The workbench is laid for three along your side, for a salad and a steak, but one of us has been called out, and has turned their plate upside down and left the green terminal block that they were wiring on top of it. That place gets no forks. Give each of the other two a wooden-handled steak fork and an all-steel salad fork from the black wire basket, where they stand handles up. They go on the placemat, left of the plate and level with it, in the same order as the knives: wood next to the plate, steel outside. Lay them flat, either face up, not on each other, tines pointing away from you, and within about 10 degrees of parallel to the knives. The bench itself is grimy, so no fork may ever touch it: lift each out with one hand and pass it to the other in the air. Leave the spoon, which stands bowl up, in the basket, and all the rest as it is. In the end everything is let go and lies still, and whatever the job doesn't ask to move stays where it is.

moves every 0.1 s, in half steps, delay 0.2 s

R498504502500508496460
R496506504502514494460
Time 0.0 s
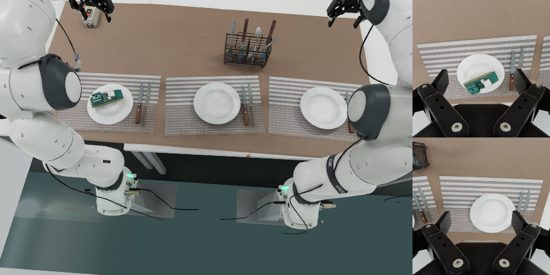C570 R619679421499600491600500493088e604624310 L395689437498599488599500487088e398625326

R492512507503528488460
R489518511503538482472
R487522511504544476488
R485524513506548473495
R485524513508548473500
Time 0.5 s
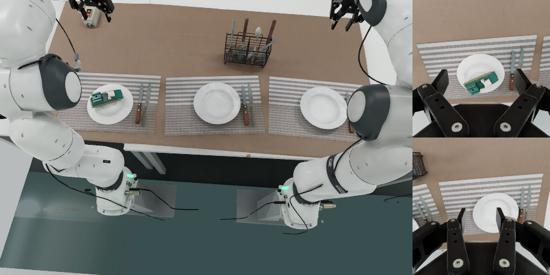C570 R619681422502600491598496479044e604624310 L395689437498599488599500487088e398625326

R485524513510550473500
R487522513512550473500
R489522511514550473500
R489522511514548473500
R489520511516548473500
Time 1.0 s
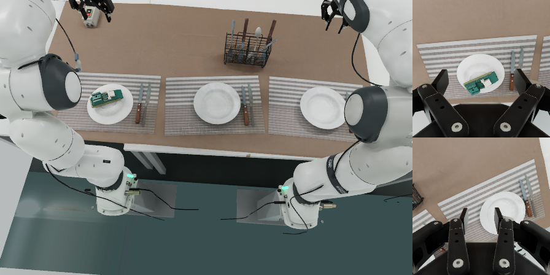C570 R616685425514599493584484449042e602624311 L395689437498599488599500487088e398625326

R487520511518548475500
R487520513518548475500
R487520513520548474500
R487520513520548474500
R487522515522548476500
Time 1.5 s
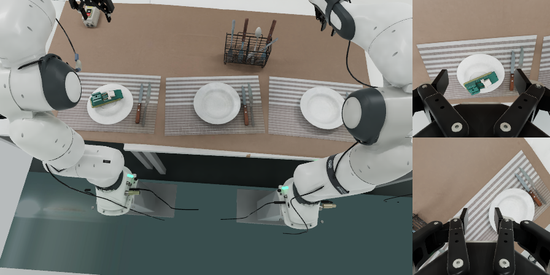C570 R613689426527596495561479423042e601624311 L395689437498599488599500487088e398625326

R487522517524546476500
R489522517524546476500
R489520517524544476500
R491514513519532483500
R491512513519526483500
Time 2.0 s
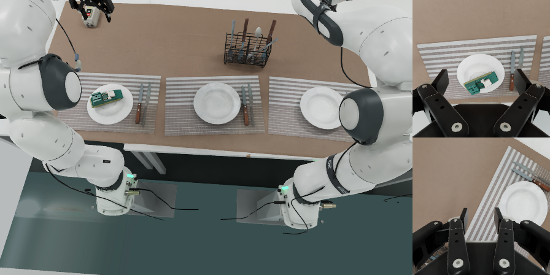C570 R611693428538592497531484406042e599624312 L395689437498599488599500487088e398625326

R493510513519526483500
R493510513519526485500
R491510513519524485500
R493510513519524485500
R495508512517518487500
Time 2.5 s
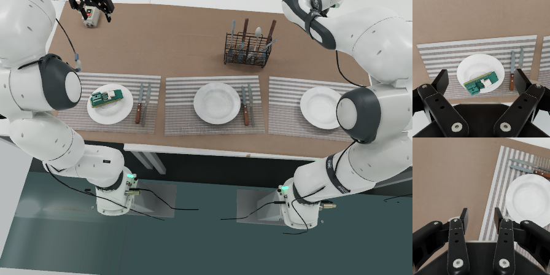C570 R609696430545589498512492401042e598625313 L395689437498599488599500487088e398625326

R495506510513514489500
R497502508509508491500
R498500506506504494500
R498498506506500494500
R498498506504500494500
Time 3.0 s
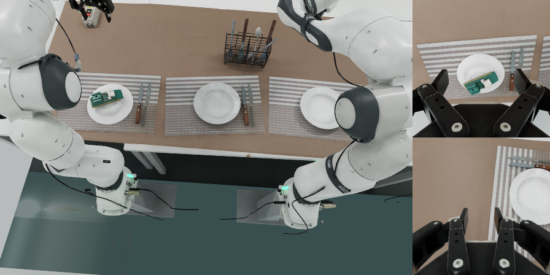C570 R609697430549587499501498400042e598625314 L395689437498599488599500487088e398625326

R498498506504500494500
R498498506504500494500
R498498506504500494500
R498498506504500494500
R496500504
R496502502
R500502502
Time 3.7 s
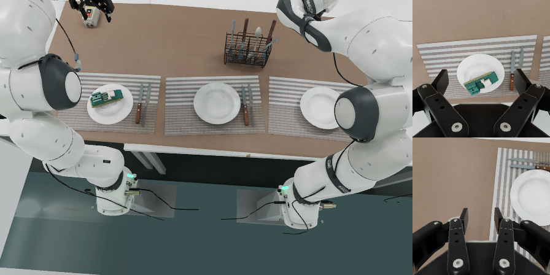C570 R609697431551586500501499400042e597625314 L395689437498599488599500487088e398625326

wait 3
R482504505
R463510511
R437518517
R417522522
R414520528500502500500
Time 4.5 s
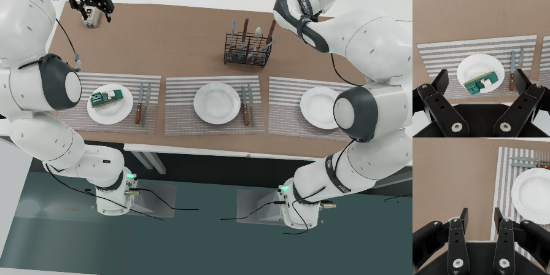C570 R607698431551586500501500400042e597625315 L395689437498599488599500487088e398625326

R412520530
R414518530498504498500
R412518530498506498500
R438510525496504498500
R438510525
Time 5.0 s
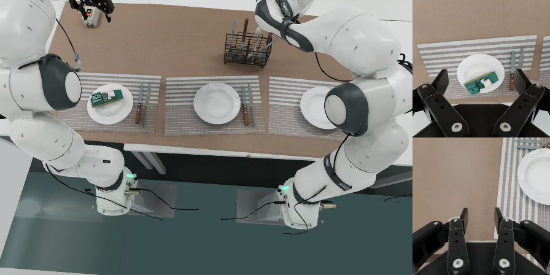C570 R589704435551586502501501400042e593628322 L395689437498599488599500487088e398625326

R436512527496504498500
R430512525
R430522525
R436530527
R459524521
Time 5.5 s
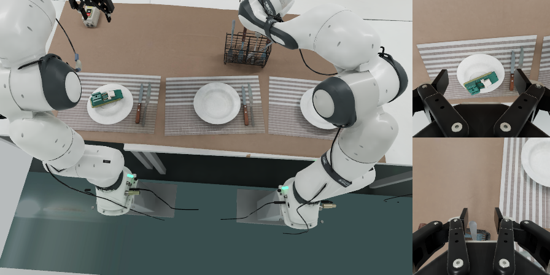C570 R576708439552586501500501400042e588633329 L395689437498599488599500487088e398625326

R487526515
R509526509498504498500
R517522507
R520522505
R522520504
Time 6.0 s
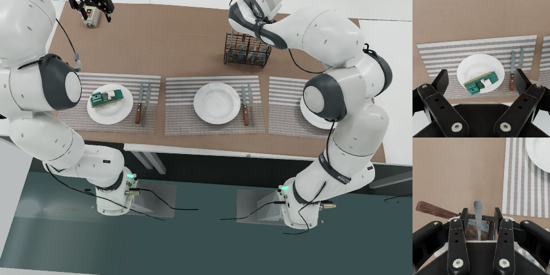C570 R570714441553585499499500400042e585637335 L395689437498599488599500487088e398625326

R522520502
R520516501
R518514501
R518514501
R518514501
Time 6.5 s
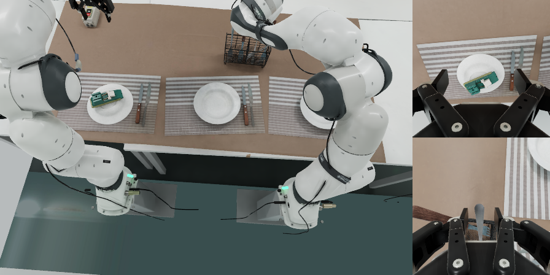C570 R572718441553585499498500400042e585637336 L395689437498599488599500487088e398625326

R516510499
R514506499
R512502499
R510498499
R510498499
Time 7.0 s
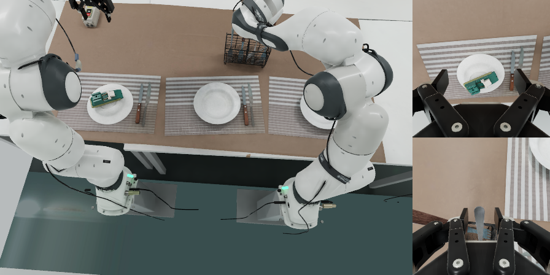C570 R573721441553585499498500400042e586637336 L395689437498599488599500487088e398625326

R508496499
R508496499
R506496498
R506496498
R506496498
R506496498
R506496498
R506496498
R504496498
R504496498
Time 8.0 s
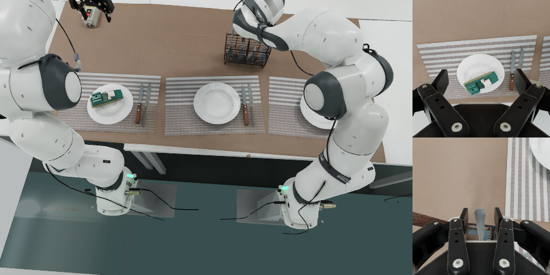C570 R574721442553585499498500400042e586637336 L395689437498599488599500487088e398625326

R502496496
R500496496
R500496496
R500496496500498500460
R500496496500498500460
R500496496500498500460
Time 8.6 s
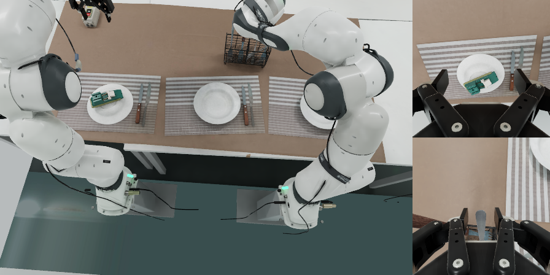C570 R575721442553585499498500400042e586637336 L395689437498599488599500487088e398625326

R502496496500498500476
R502496496500500500486
R502496496500500500486
R500496496500500500486
R500496496
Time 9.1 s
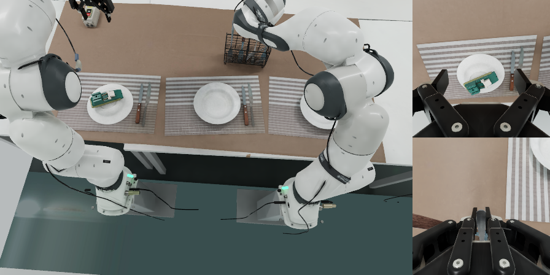C570 R575721442553585499498500400014e586637335 L395689437498599488599500487088e398625326

R500496496
R500496496
R500496496
R506482498500500498490 L514500497500506498460
R512468497500500496490 L526500496502514496460
R524442498499500490490 L548502493501524492460
R532422498497500486490 L563502489503532488469
R528422500497498488490 L563502487503530486483
R526416502495498488490 L567502485505532486494
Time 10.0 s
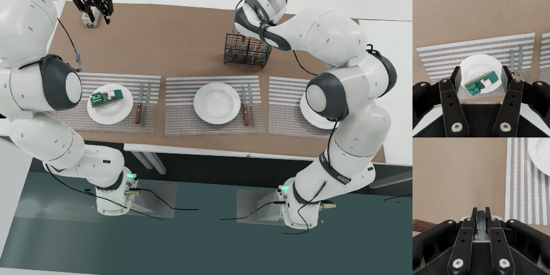C570 R577716441555584500497501400014e587636334 L399689437498599487598499481052e398625326

R526414504495498486490 L571500483507534483500
R525422506495498488490 L567498481509532485500
R523418506495498488490 L571498479509532485500
R525414506495496486490 L573498479509534483500
R523420506495496486490 L567498479509532485500
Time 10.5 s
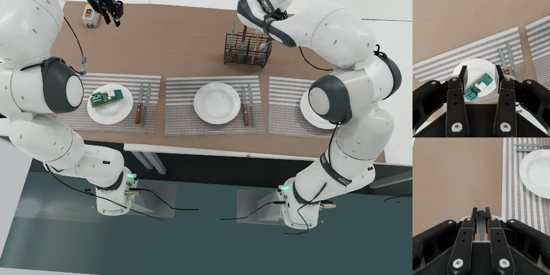C570 R583701440561579500497502400014e587634331 L410690436503599488592493461040e399624324

R510422503493498492490 L575500481511536483500
R500422498494498496490 L585500478513542481500
R469442492495498508490 L594502475513546481500
R441462488495496520490 L598500473515548481500
R414490482494496531490 L590500475513544483500
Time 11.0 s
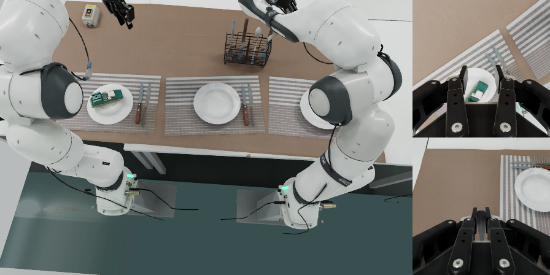C570 R587687440565576500497502400014e587633330 L424690433509599490579487441040e400624321

R398508475493496537490 L580500476513540483500
R396518475493496539490 L571498479513536485500
R392522480493496541490 L567498481513534485500
R392524480495498542490 L567498481513534485500
R394524480495500542490 L567498481513532485500
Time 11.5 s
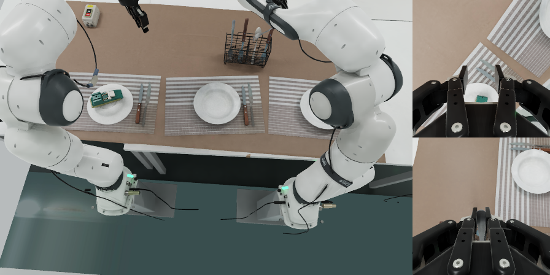C570 R573685437552586500499501400014e586632328 L439691431515599493559485421040e401623319

R394522478497500542490 L567498481513532485500
R394524476497500542490 L569498479513532485500
R398524473497500540490 L567496479513532487500
R398524469497500540490 L569496479515532487500
R398524469497500542490 L569496481515532487500
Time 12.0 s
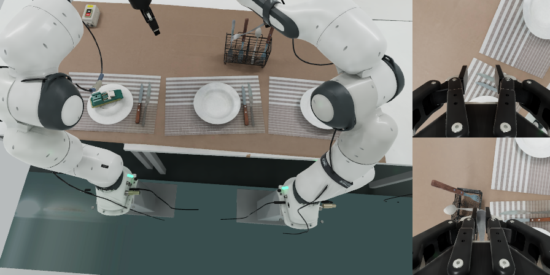C570 R555689434530595500501500400014e587631327 L451691429520598495541487410040e402623317

R400522469497500542490 L567496481515532487500
R402520469497502540490 L565496479515532487500
R410518470497502538490 L559496482513530487500
R418516472496502534490 L553496482513526487500
R434512477498502528490 L541496485511520489500
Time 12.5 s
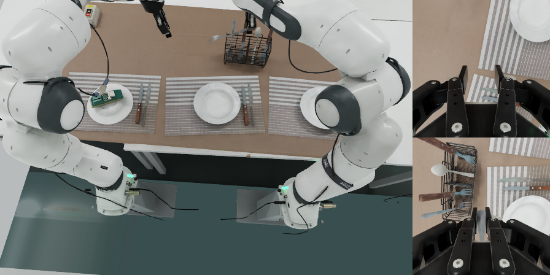C570 R537693430507600501502500400014e588629323 L463691427524597497520492402040e403623317

R444508480498500524490 L533496486509516489500
R451506482498500522490 L529496486509514491500
R455504483497500520490 L525494488507512491500
R459502487497500518490 L523494488507510491500
R463502489497498516490 L521494488507508491500
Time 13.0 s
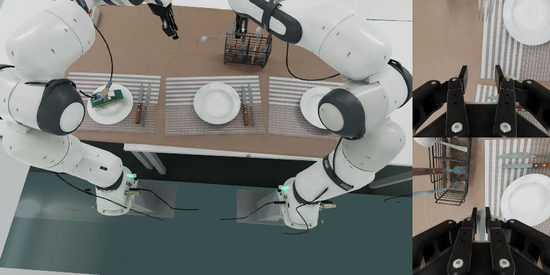C570 R527695427494600501501501400014e588628320 L470692426527596498508496400040e404623316

R467500490497498516490 L519494489505506492500
R467500490497498516490 L519494489506506494500
R467498490497498516490 L519494489506506494500
R469498490497498514490 L517494491506506494500
R475496492497496512490 L513494491506504494500
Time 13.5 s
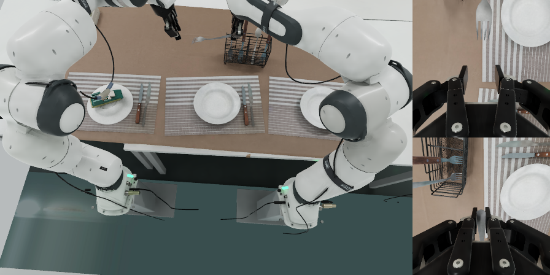C570 R523697426489599501500501400014e589628319 L472692425528596498504497400040e404623316

R479496493497496510490 L511494491506504494500
R482494495497496510490 L509494491504502494500
R484494495497496510490 L507494491504502494500
R484494495497496510490 L507494491504502494500
R484494495497496510490 L507494491504502494500
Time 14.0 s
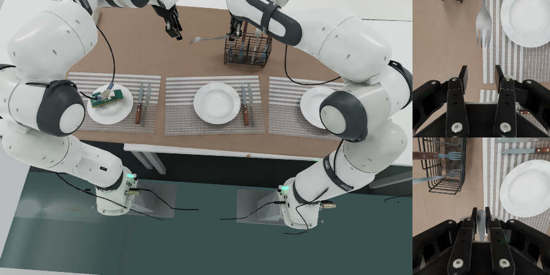C570 R522697425487599501500501400014e589628319 L473692425528596499502498400040e404623316

R484494495497496508490 L507494491504500494500
R484494495497496508490 L507494491504500494500
R484494495497496508490 L507494491504500494500
R484494495497496508490 L507494491504500494500
R484494495497496508490 L507494491504500494500
R484494495497496508490 L507494491504500494500
R488496497499496508490 L505496490
R492496501498498506490 L501496492
R496498502 L500498494
R496498502
R496498502
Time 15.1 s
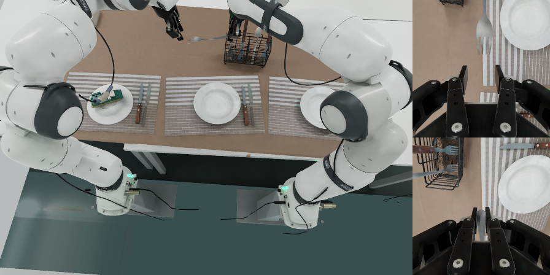C570 R520696424483599500501500400014e589627319 L474691424530595500502500400040e404623315

R496498502
R496498502
R496498502
R496498502
hold
hold
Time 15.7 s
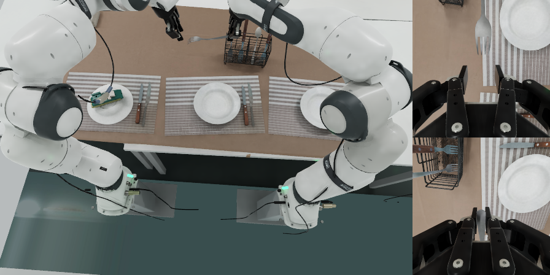C570 R520696424483599499501499400014e589627319 L474691424531595500502500400040e403623314

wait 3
L522498500
L544494501
L572492501
L592490503
L603490509
L607494516
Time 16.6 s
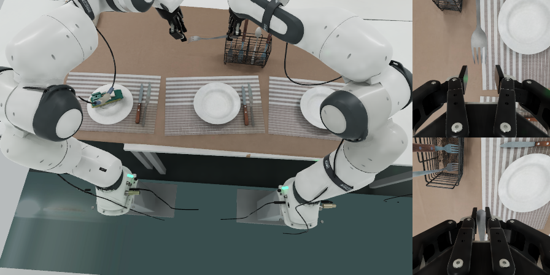C570 R520696425482598500501500400014e589627319 L480690422532595501500501400040e404623314

L602500523498494502500
L580504526498494502500
L566514527498494504500
L552518526500496506500
L540516525500496506500
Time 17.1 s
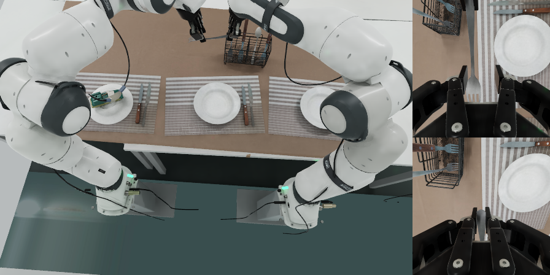C570 R520696425482598500501500400014e589627319 L497689420534594500501500400040e408624319

L532518524500496506500
L526520522501496508500
L522520522503496508500
L520520523503496508500
L516516521503496508500
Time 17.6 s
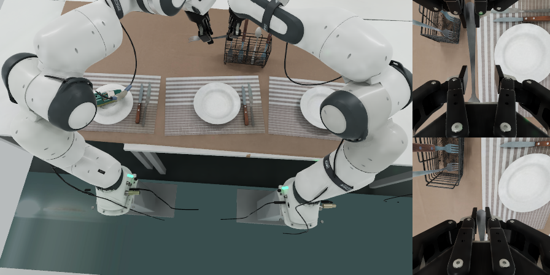C570 R520696425482598500501500400014e589627319 L503693421535594499501499400040e411625323

L514516521503496508500
L514518521503496508500
L514520521500496506500
L511518519500496506500
L509514519500496506500
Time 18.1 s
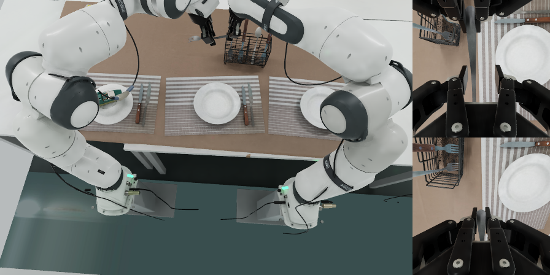C570 R520696425482598500501500400014e589628319 L506695421534594500501499400040e412626324

L507508518502496506500
L507504518502496506500
L505504516502496506500
L505504516501496508500
L503504516501496508500
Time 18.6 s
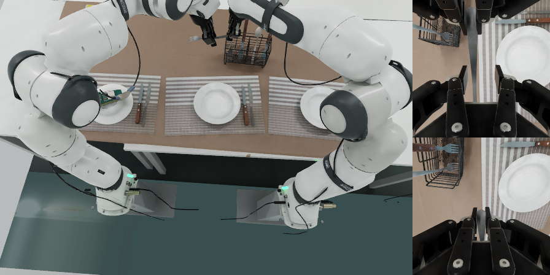C570 R520696425482598499501500400014e589628319 L506697422534594500501499400040e412626325

L503504516501496508500
L503504516501496508500
L503504516501496508500
L503504516501496508500
L503504516501496508500
L503504516501496508500
L505504514500498506500
L503502512
L499502508
L494500504
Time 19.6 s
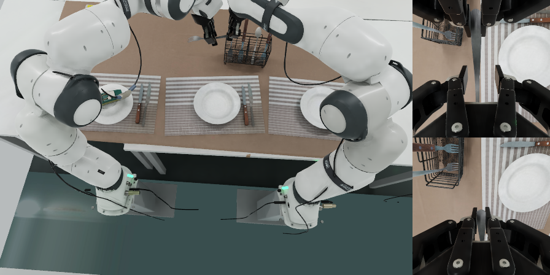C570 R520696425482598499501500400014e589628319 L507697423532595501502500400040e413626326

L494498500
L492498499
L492498501
L494500500
L494500500
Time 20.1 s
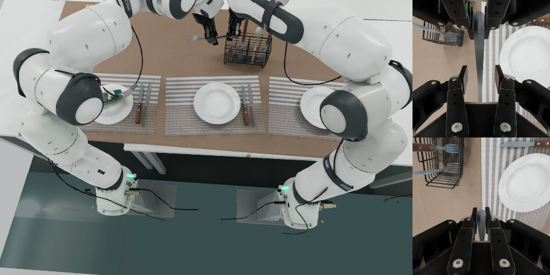C570 R520696425482598499501500400014e589628319 L508697424532595501502500400040e414627327

L494500500
L494500500
L494500500
L494500500
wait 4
L500500498500500500460
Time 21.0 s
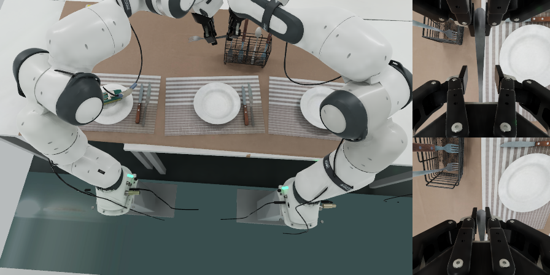C570 R520696425482598499501500400014e589628319 L507697424531595501502500400040e414627327

L500500500500500500460
L500500500500500500461
L500500500500500500476
L500500500500500500491
L500500498500500500493
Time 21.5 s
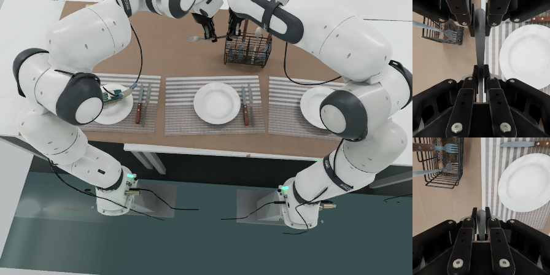C570 R520696424482598499501499400014e589628319 L507697424531595501502500400009e414627327

L500500498500500500493
L500500498500500500493
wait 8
R502500502502500500528
R502500502502500500528
R502500502502500500528
R502500500500500498517
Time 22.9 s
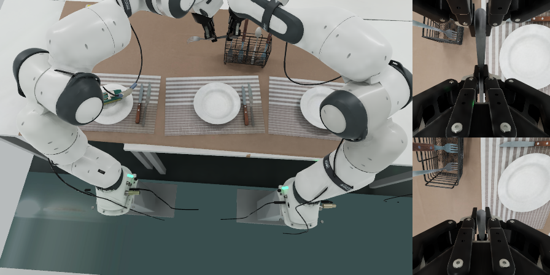C570 R520696424482598499501499400014e589628319 L507697424531595501502500400008e414627327

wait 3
R502502496
R502502496
R502502496
R502502496
R502502496
R514492497 L478500500
R528482498 L456500497
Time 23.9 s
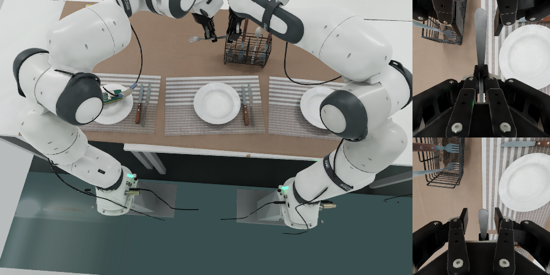C570 R520696425482598499501500400042e589628319 L507697424531595500502500400008e413627327

R552468504502496498500 L433508487502510502493
R577458508506492498500 L420512474504520502493
R569462505506492498500 L438508470504520502493
R569470507508484495500 L451514455506528502493
R567480509510478495500 L462520443506538504493
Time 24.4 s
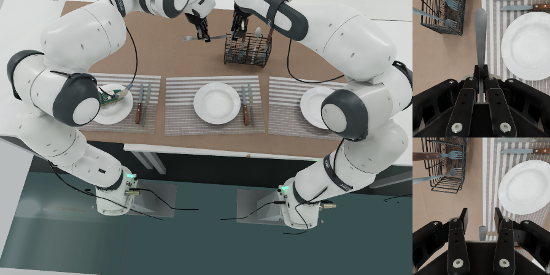C570 R525693426483599499503500400042e590627319 L499699424529596500499501400008e412626325

R572494519513468491500 L465528434508548503493
R578502524515464489500 L463532432508552505493
R578506526515460489500 L463534431508554505493
R576510529517460489500 L463534431508554505493
R574512531517460489500 L463534429509556507493
